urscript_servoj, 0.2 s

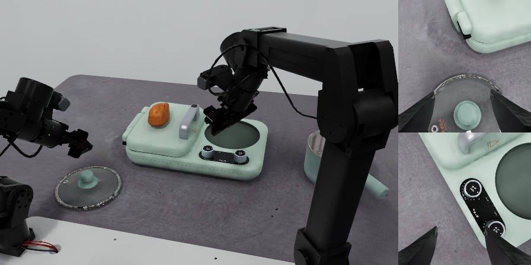R joints 35 89 80 -57 -9 -23, 284 -78 177, 21 34 -92, 86 -51 1, 49. L joints -13 27 26 -40 2 3, 206 249 134, 70 -21 -69, -29 -96 -1, 58. Camera -416 -185 615, 82 19 -54, 22 -97 0
servoj([0.6119, 1.5575, 1.3888, -0.9993, -0.1579, -0.4066]) # right
rq_move(111) # right
servoj([-0.2267, 0.4747, 0.4496, -0.6938, 0.0291, 0.0459]) # left
rq_move(87) # left

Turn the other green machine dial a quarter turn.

halt
